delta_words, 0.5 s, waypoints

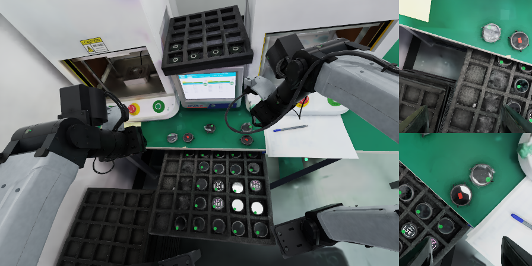R 130 427 303, -22 95 24, 79 3 62, 59. L -255 385 217, -10 89 44, 98 0 22, 60. Camera 607, -13 84 52, 99 15 0

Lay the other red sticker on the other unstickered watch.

R right 3 up 13 away 2 tipaway 2 cw 1 tipright 1 open 1 L right 0 tipaway 0 close 1
